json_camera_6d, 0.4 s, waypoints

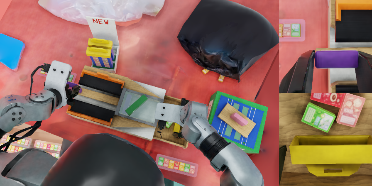R 126 91 743, -9 23 97, 25 -94 25, 81. L -199 -20 684, 19 -31 93, 95 30 -9, 34. Camera 788, 0 -25 -97
{"right": {"position": [0.126, 0.091, 0.743], "rotation": [-0.963, -0.267, -0.026, 0.252, -0.936, 0.247], "gripper": 0.081}, "left": {"position": [-0.199, -0.020, 0.684], "rotation": [0.249, -0.903, -0.351, 0.950, 0.298, -0.093], "gripper": 0.034}}

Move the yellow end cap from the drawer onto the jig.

{"right": {"position": [0.127, 0.092, 0.749], "rotation": [-0.967, -0.253, -0.017, 0.242, -0.940, 0.239], "gripper": 0.082}, "left": {"position": [-0.269, -0.047, 0.687], "rotation": [0.241, -0.899, -0.366, 0.955, 0.287, -0.075], "gripper": 0.024}}
